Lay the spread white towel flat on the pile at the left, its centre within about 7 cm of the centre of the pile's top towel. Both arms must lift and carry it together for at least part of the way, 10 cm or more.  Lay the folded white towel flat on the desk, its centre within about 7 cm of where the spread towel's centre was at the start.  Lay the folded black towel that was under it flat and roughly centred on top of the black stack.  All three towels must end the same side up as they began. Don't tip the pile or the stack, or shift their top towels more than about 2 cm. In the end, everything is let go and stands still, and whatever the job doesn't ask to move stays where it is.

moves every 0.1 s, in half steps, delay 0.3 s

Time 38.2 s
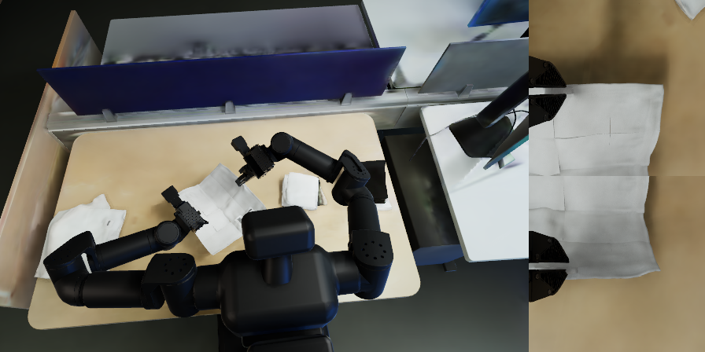C562 R470788390462592507573526564009e563721354 L421787347477594524574501567009e375700279

R444494462499506504492 L449490479502508498492
R432494448497506506492 L432492470502506500492
R454494464497502506492e486500500 L458492487
R466518474499502504492e490502498 L474488496502502500492
R469542480502504502492 L482482499502506500492
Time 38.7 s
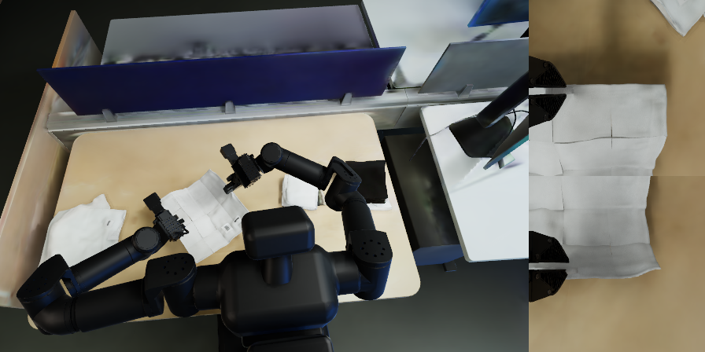C562 R458788381460591507575529559009e558725352 L407786341479594526577500563009e375689263

R470542475 L480482499e507474485
R479544480 L495482505e503482496
R485544491 L503484507
R489544492 L507484509
R489534494 L507484509
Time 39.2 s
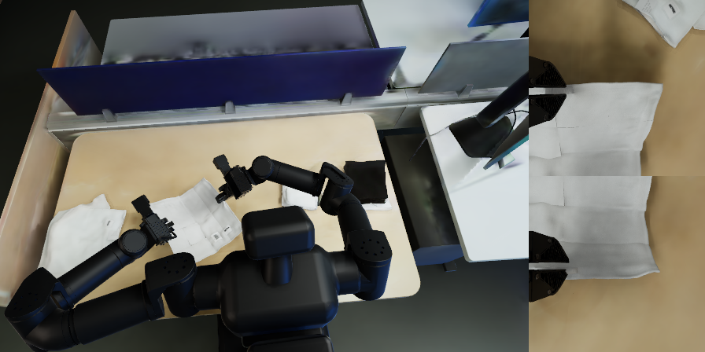C562 R452797376458591508576530558009e554729350 L402783339478594527578500562009e377684256

R489526494 L507486509
R489516494 L507490507
R491512494e495492505 L507490507
R490510496e497490506 L505490507
R494508501 L505492507
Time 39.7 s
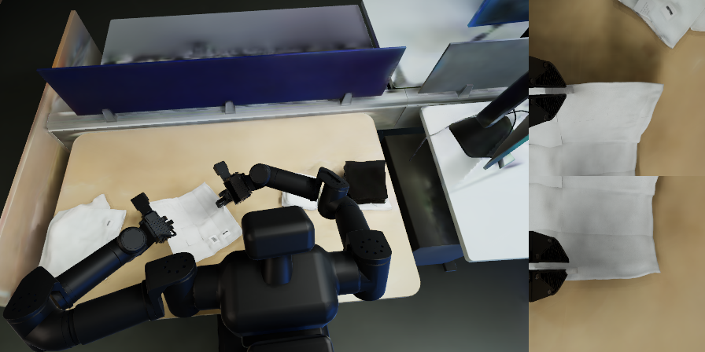C562 R451807375459591508576530558009e552731348 L403780340478594526578501562009e377683256

R494504501 L505492507
R490502498 L505492507502502498492
R490504498 L505492507
R490504498 L503494507
R490502498 L503494507
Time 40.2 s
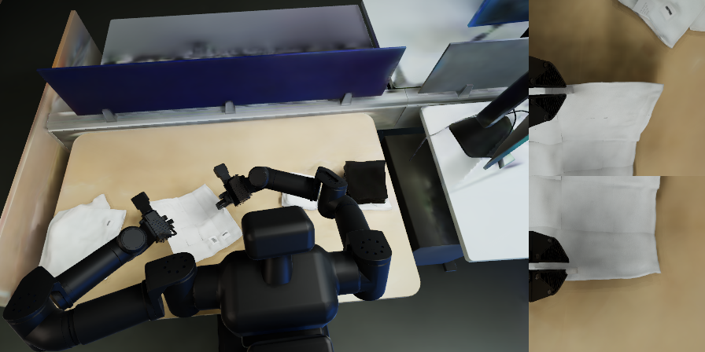C562 R451810375459591508576530558009e552731348 L404780340479594526579500562009e377683256

R490498496 L503494507
R492496497 L501494506
R492494499 L502498502
R492494499
R492494499
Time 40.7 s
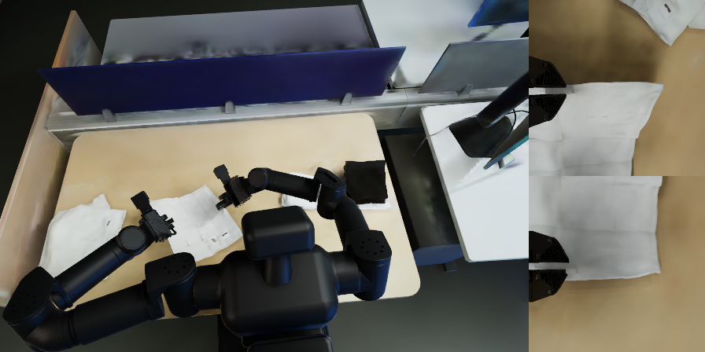C562 R451812375459591508576530557009e551731348 L404779341479594527579500562009e377683256

R492492499
R492494499
R494496499
R496496499
hold
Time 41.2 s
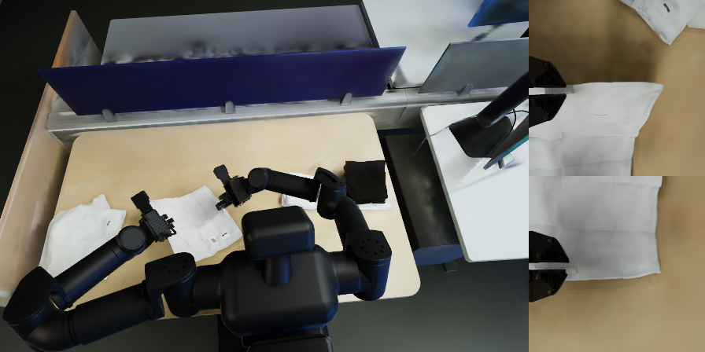C562 R450812374458591508576530557009e551731348 L404779341479594527579500561009e377683256

hold
hold
hold
R500498500500502500536 L500498500
R500498500500502500536 L498496500
R509486497498502500530 L476492500
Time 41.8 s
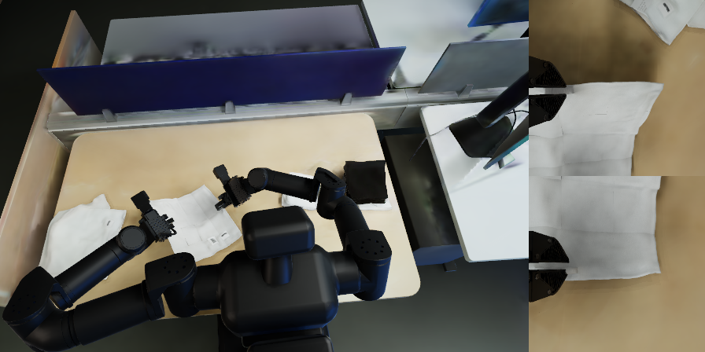C562 R450811374458590507576531558009e551731348 L404779341479594528579499561009e377683255

R517474497498504498512 L455488502502500502492
R528464505501508496500 L432486505
R537460506501510496500 L426486506
R541462507499512494500 L420486504503498505492
R550476515499516492500 L422486505
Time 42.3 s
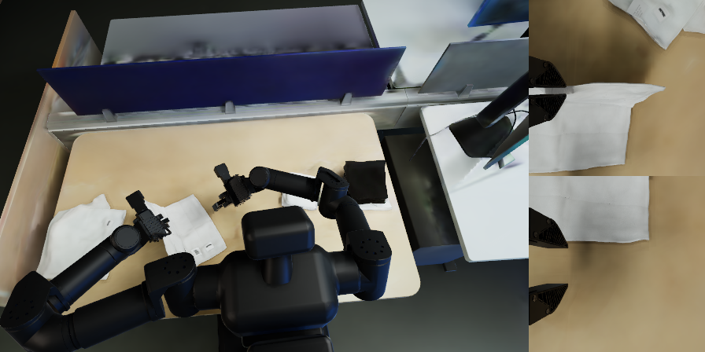C562 R452806374460591508578530555043e555731348 L397777341479594528580499561009e378681252

R557486522499518492500 L422486503e508474491
R565492523500520490500 L420484504504500503491e507474495
R538494513499512494500 L449492499
R538496513499512494500 L450494497
R555496520500518490500e532494501 L439492500500500502491
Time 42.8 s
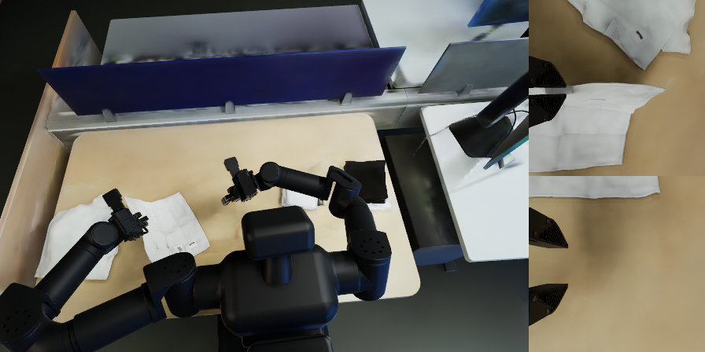C562 R466800378468594514587523543043e563731349 L378774342478593531580499560009e380677249

R569496526498522489500e538492503 L420486503501498504491
R542498515499512494500 L451490502
R542498517501514492500 L449492499502498502492
R555496522500518490500 L439492502
R567496526498522489500 L421486501503498505492e500486510
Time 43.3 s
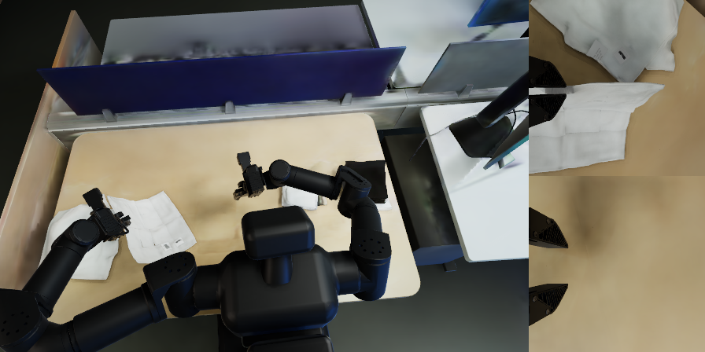C562 R478799383476596516594518531043e570731348 L365772342476592531579500561009e381675248

R542498515499514494500 L453490502e501486508
R540500513499512494500e523480508 L450494495
R556500518500516490500e529476509 L437492501
R572498531502518488500 L422486503502498502491
R542500515499510494500 L453490502
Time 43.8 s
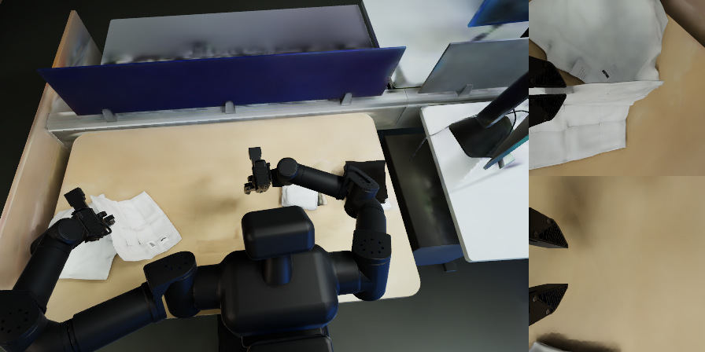C562 R489798387486597517598512517043e576730348 L352770342475591533580500560009e381673250

R542508513499508494500 L453492500
R557514520499512494500e528482501 L439492502502500502492
R573518525499514492500e536478500 L422488503
R548510516501508494500 L453492500
R540514513501506496500 L453492500502500502491e497494516
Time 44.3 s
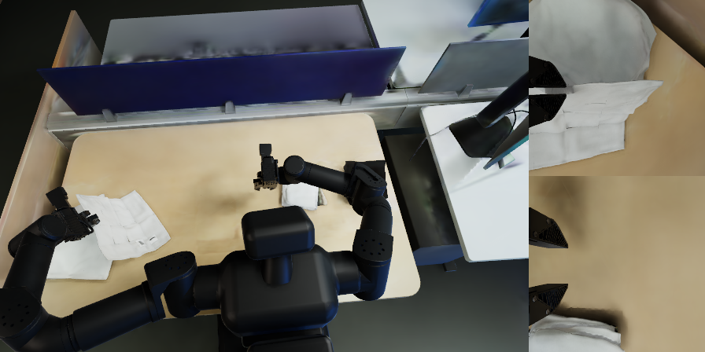C562 R502799392494598519600505505043e581726348 L336768343474590534580500560009e379674253

R552520515499506496500 L440492498e495496519
R566526519499508494500 L426492493502498502491
R550520515499508496500 L430498484
R533516508e514484502 L432502472
R526512504498504498500e511482504 L434504468
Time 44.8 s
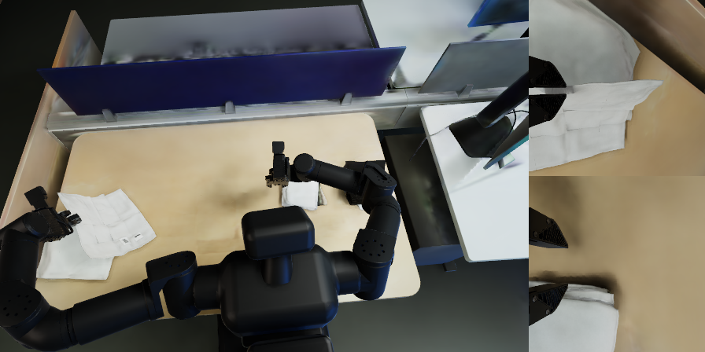C562 R515803397499598519600501499043e587723348 L322766343473589536580500560009e378675257

R521506506 L439510465
R510502504 L442516460
R504502501 L441518453
L447530456497498504491
L450542459
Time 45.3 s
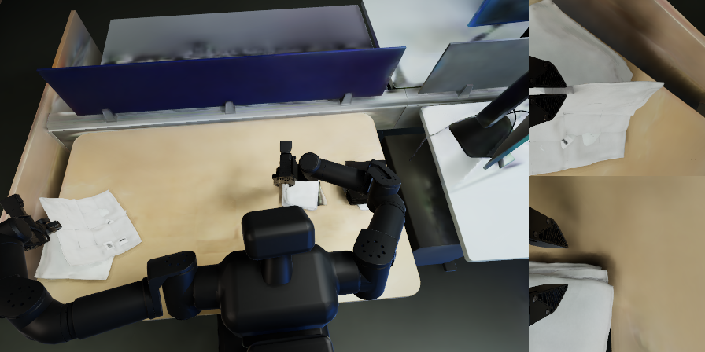C562 R520805398501598519600500496043e590721348 L306767335473589536580500560009e376678261

Re503486507 L456548462
Re503484507 L456550462495498503491
R506498503 L459554465495498505492
L465558468
L467560468498500502491
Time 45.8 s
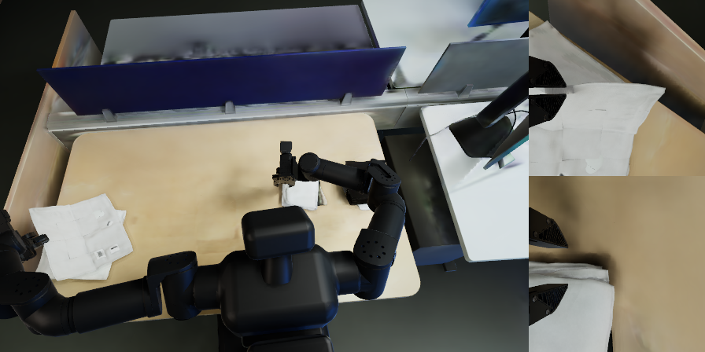C562 R521805398501598519600499496043e590720348 L293777326470589535580503560009e375684265

L470556473497498504491
L476548476
L483540483
Re501484506 L486534485
Re501484506 L490528488
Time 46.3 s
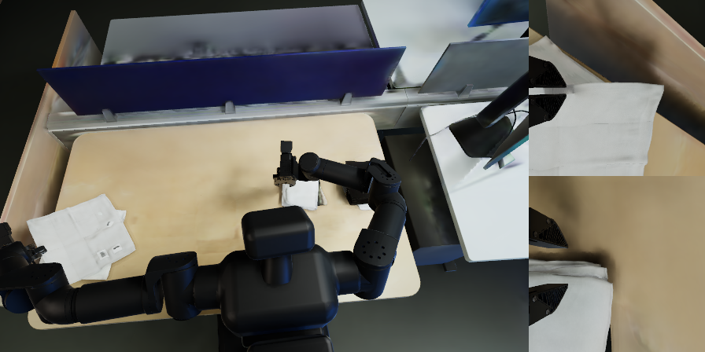C562 R521805398501598519600499496043e590719349 L286790320468589534580505560009e374693271

L492522490
L493518491
L495514493
L495510493
L495510495
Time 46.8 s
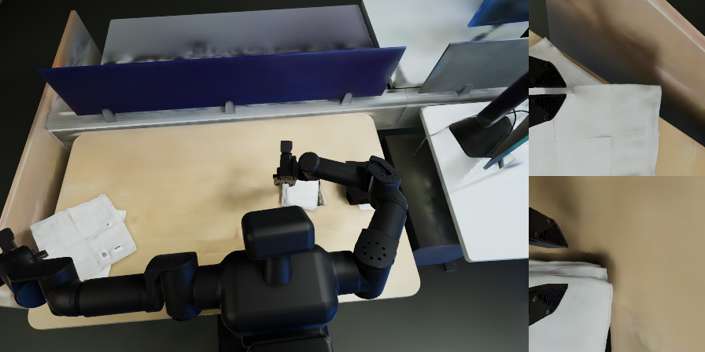C562 R521805398501598519600500496043e590718349 L284797318468589534579505560009e374699276

L495510495
L497510495
Re499486506 L497510493
Re499488506 L497506495
L498502498
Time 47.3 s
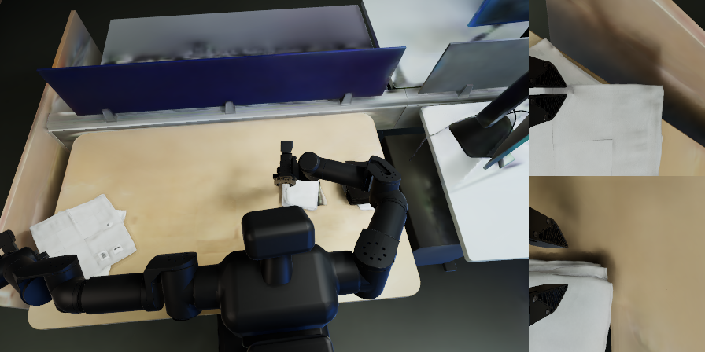C562 R521805398501598519600499496043e590717350 L283799318468589534579505561009e375702277

hold
hold
hold
R497514491500494500500 L498498500500500500535
R494528485500490500500 L500494500500500500535
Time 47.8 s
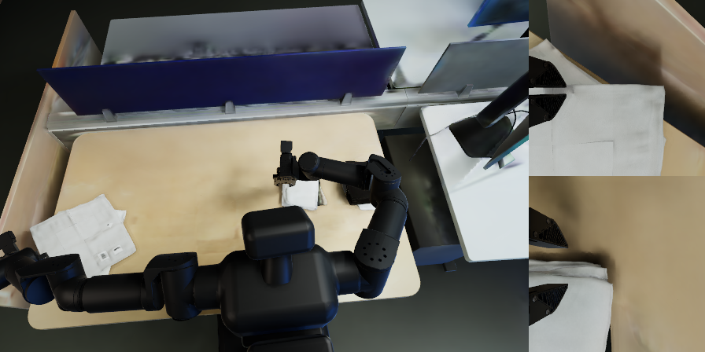C562 R521805398501598519600499496043e590716350 L283800317468589533579506560009e375703278

R496534485500492500500 L502466498500500500530
R496534489 L505438495502500500513
R499524496 L502442498
R499514496 L520456489505500505500
R500510498 L537464486509502506500
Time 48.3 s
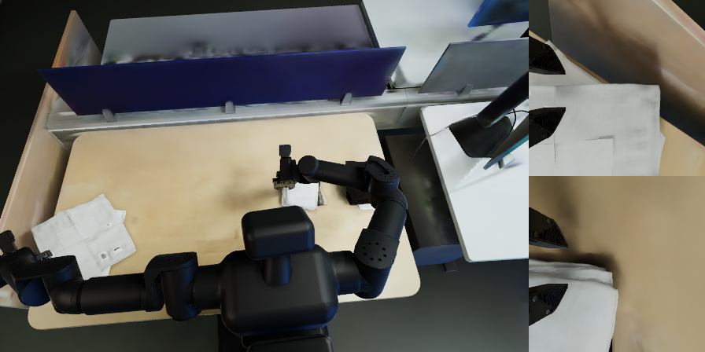C562 R520811396500598519600500501043e590717350 L283794316468589534579506561042e375697274

R500510498 L537468464503502505500
R501510496 L531478473503500505500
R501510496 L522488488
R501508496 L516490489502500500500
R501508496 L515488493504502503500
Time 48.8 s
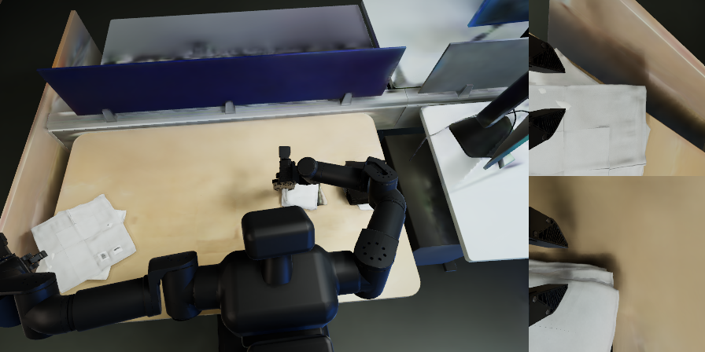C562 R520812396500598519600500501044e589718350 L289784313463585539579506561043e376681262

R501508496 L512486490
R501508496 L512490490502500500500
R501508494 L509492493
R501508494 L507492493502500502500
R501506496 L507494495
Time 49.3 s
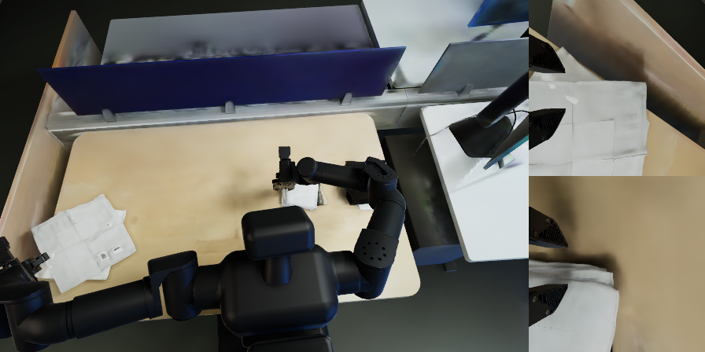C562 R520812397500598519600500501044e589718350 L292781311463583541579506561043e378676257

R501506496 L507494495502500500500
R501506494 L507494495
R501506496 L503494494502498502500
R501508496
R501506496
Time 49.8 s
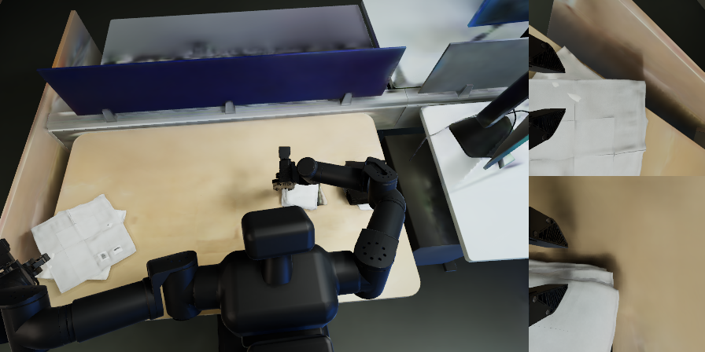C562 R520812397500598520600500501044e589718350 L294779310462582542579506561043e379673254

R501506494
R501506494
R501506496
R501506496
R503506494
R501506496
R501506496498498500460
R503506496498498500460
R501506496500500500466
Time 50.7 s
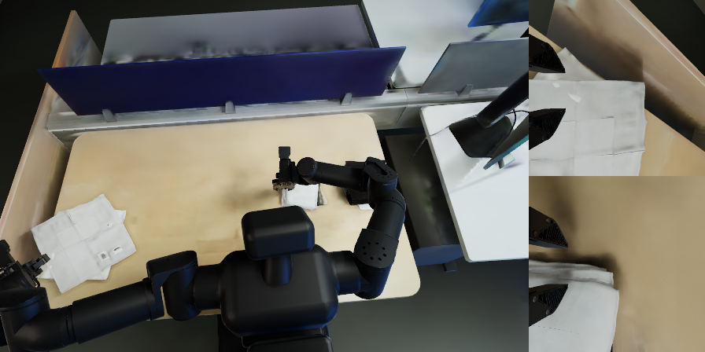C562 R520812397500598520600500501044e589718350 L294779309461582542579506561043e379673254

R505508495500500498485
R505508495498500498492
R505506495498500498492
R505506497498500498492
R503506496
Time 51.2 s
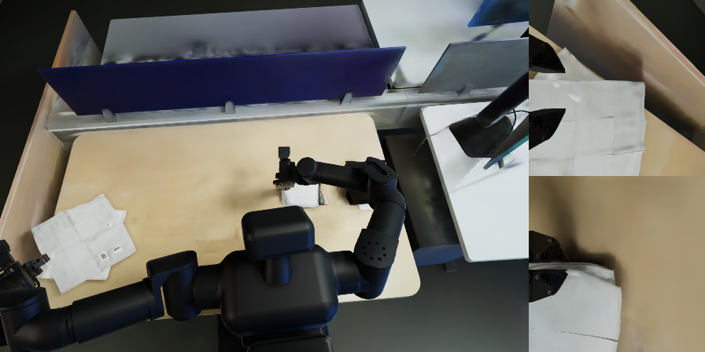C562 R519812396499598520600500502009e589718350 L294779309461582542579506561043e379673253

R503506496
R505506497
R505506497
R503506496
R503504496
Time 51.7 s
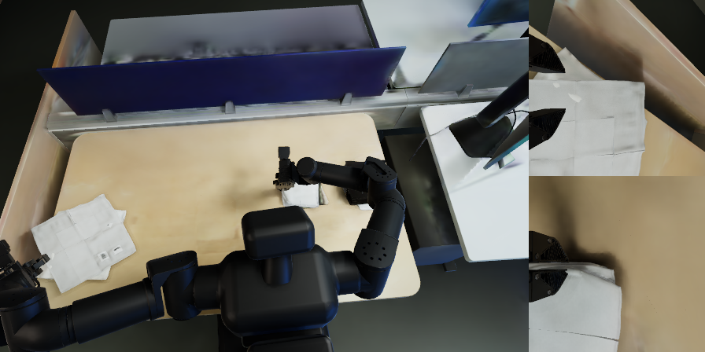C562 R520812396500598519600500502009e589718350 L294779309461582542579506561043e379673253

R505504497
R505506497
R499492496
R492480497
R476456498502498500492
R464436500504496503492
R444448496508486503492
R436468495511476504492
R429488486514470502492
R429498486516468503492
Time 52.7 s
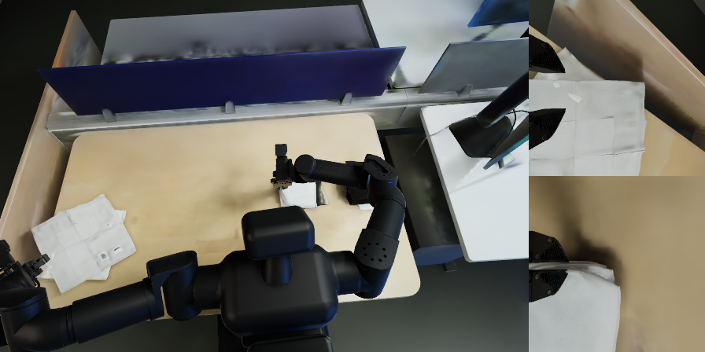C562 R514803395500598521600499505009e587716351 L294779309461582542579506561043e379673253

R425502477513466504492
R427500475513468504492
R447498481510478504492e480516499
R447500477507480505492e480520497
R436500473509478506492
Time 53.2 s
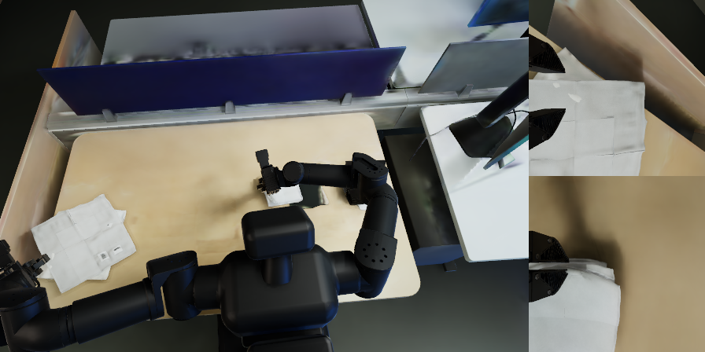C562 R497802392490594532595499532009e581717353 L294779309461582542579506561043e379673253

R436498469507478505492
R439500465507478505492
R437502463511476506492
R440502461509476508492
R444504458507478507492
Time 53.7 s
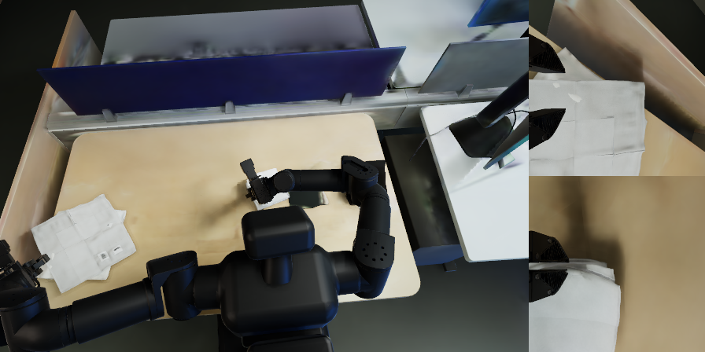C562 R484803386481591536587499549009e575720353 L294779309461582542579506561043e379673253

R442502458507476507492e479522492
R445502454505478507492e479524492
R447508454505478507492
R445514452505476505492
R455516454504480503492
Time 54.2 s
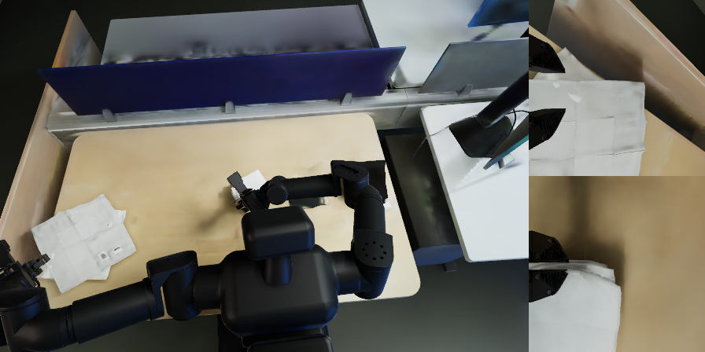C562 R470804377468587538575499566009e569723353 L294779309461582542579506561043e379673253

R464518463502484502492
R473518471500486502492
R478518474500488502492e488518490
R481514480502490500492e490518490
R483512481500492502492
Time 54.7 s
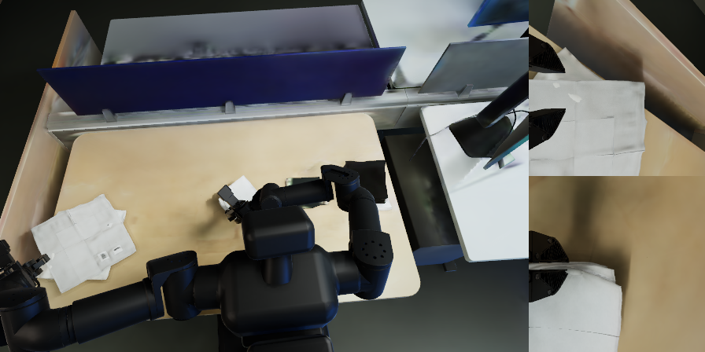C562 R460808367459585534563500578009e564726352 L294779309461582542579506561043e379673253

R487510482498494502492
R492510486498496500492
R492510486500494500492
R493510485
R493510485498496500492
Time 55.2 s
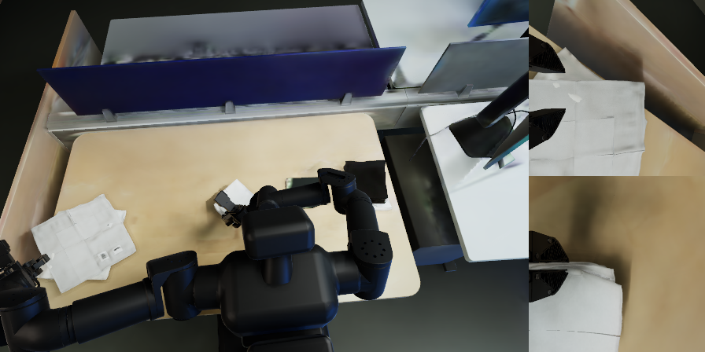C562 R456810364456584532558500581009e562728351 L294779309461582542579506561043e379673253

R493510485498494500492
R495508491e497512491
R497504495e499512492
R499504496
hold
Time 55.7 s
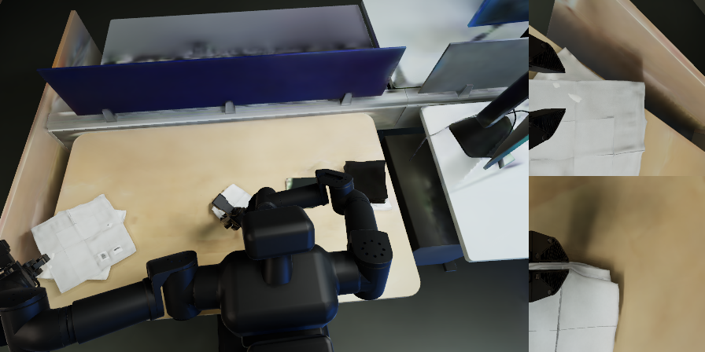C562 R455811362455584530555499584009e561729350 L294779309461582542579506561043e379673253

hold
hold
R500500498500500500536
R500498498500500500536
R506476501500498498529
R513456504501496496512
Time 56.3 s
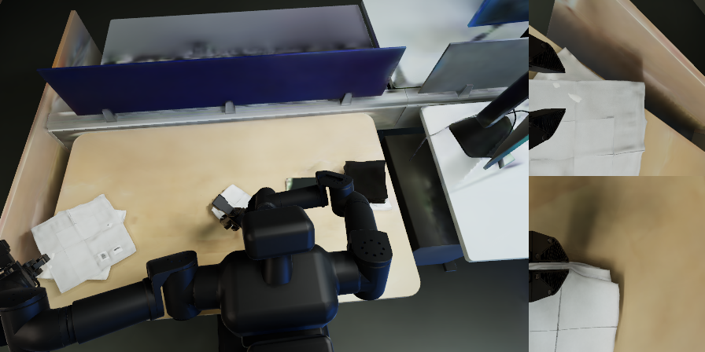C562 R455812361455584530555500584014e562729350 L294779309461582542579506561043e379673253

R534436516501492496500
R555430520501490494500
R565444525503492494500e559468510
R565462521503492496500e559480500
R566476517499492496500
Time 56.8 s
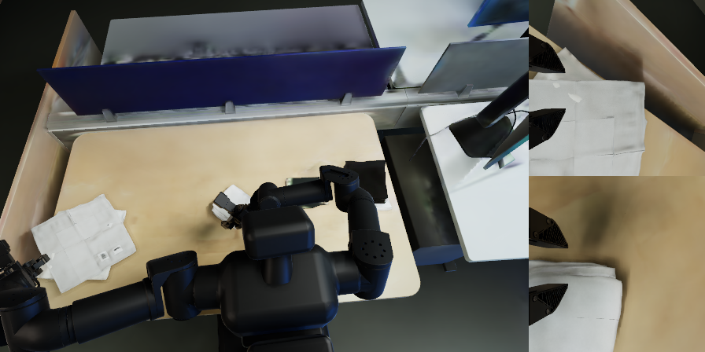C562 R463803361458587526550499587043e567725352 L294779309461582542579506561043e379673253

R538484513
R540484517503494496500
R557488512499488492500
R570490520502490490500
R568496520502486490500e539480495
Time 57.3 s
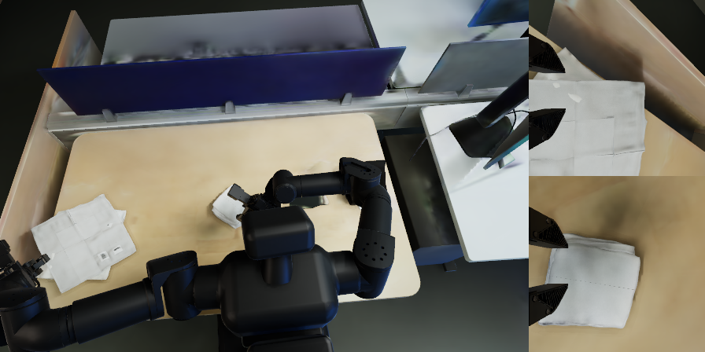C562 R476798364460589522544497590044e579718353 L294779309461582542579506561043e379673253

R570504516498480487500e534482494
R560502518498484487500
R560502518500484486500
R566506517500480486500
R562506517500482486500
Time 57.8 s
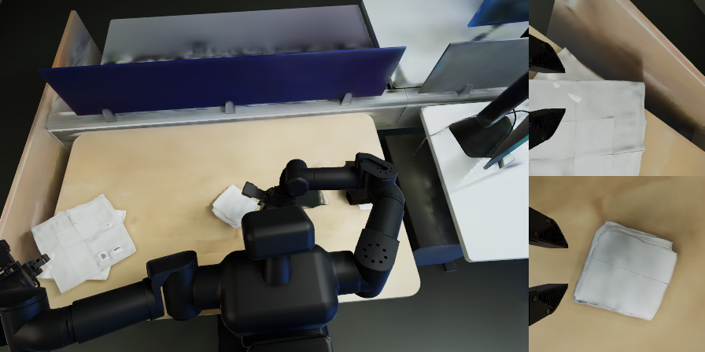C562 R494799368467593515530495595044e588712352 L294779309461582542579506561043e379673253

R562506515498482486500
R566506515498480486500
R564506517500482486500
R563506513498482486500
R567508514499480484500
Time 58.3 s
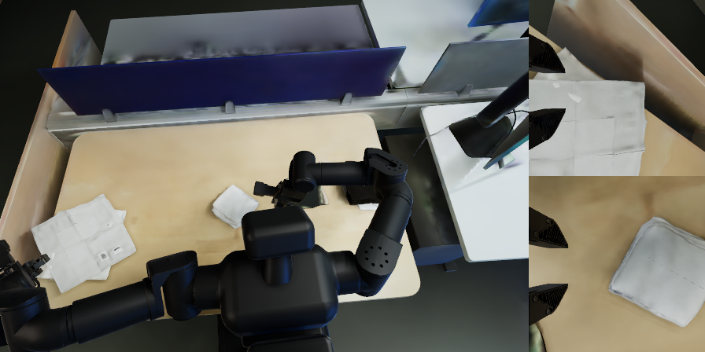C562 R511802371478597508512495599044e592705352 L294779309461582542579506561043e379673253

R562506515500482486500e517478495
R561510512500482488500e522482492
R567516512498482487500
R565516511498484487500
R557516512500488490500
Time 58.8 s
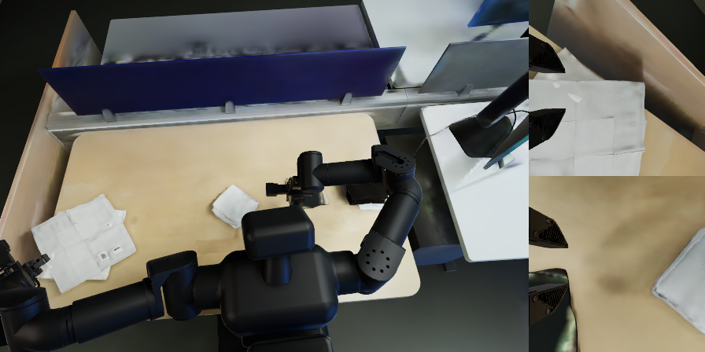C562 R527804374490599504494496600044e596699351 L294779309461582542579506561043e379673253

R547516510499492494500
R539516509499496496500
R533512510501496496500
R525510508
R519506507500498498500e512506492
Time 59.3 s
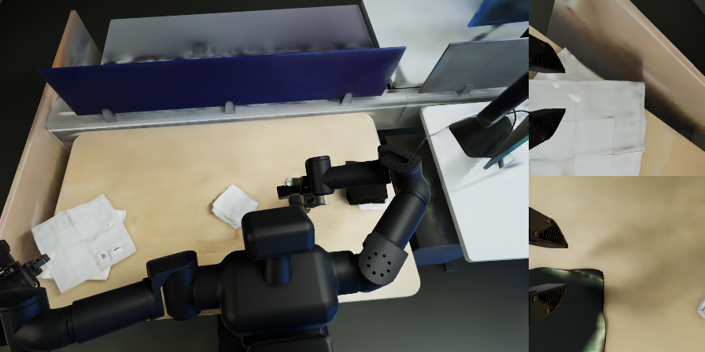C562 R540809376498600501484499599044e600695350 L294779309461582542579506561043e379673253

R515504507
R510504504500498500500
R509504506
R511504506
R511504506500498498500
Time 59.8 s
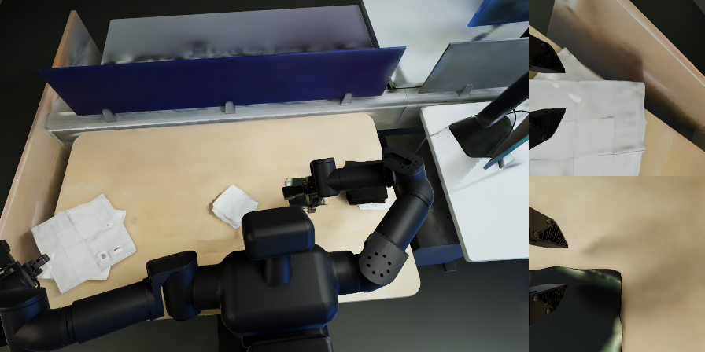C562 R545812377499600501481499598044e602696348 L294779309461582542579506561043e379673253

R509502506
R503500505
R497498504
R497498504
R497498504
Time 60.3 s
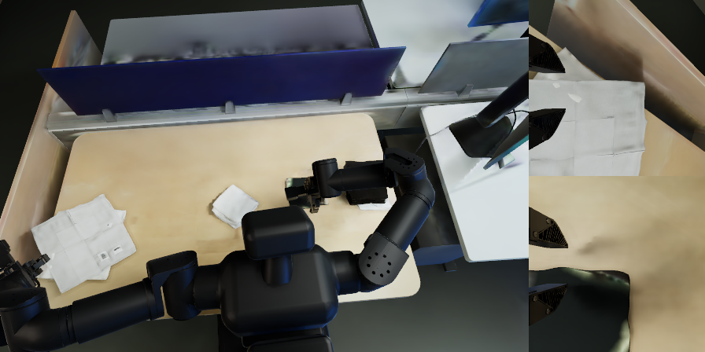C562 R548813377501600500480500598044e603696348 L294779309461582542579506561043e379673253

R497498504
R497498504
R497498504
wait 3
R501510504
R503518509502498500500
R504518503
R504518499
R502516498
R502516498
R502516498
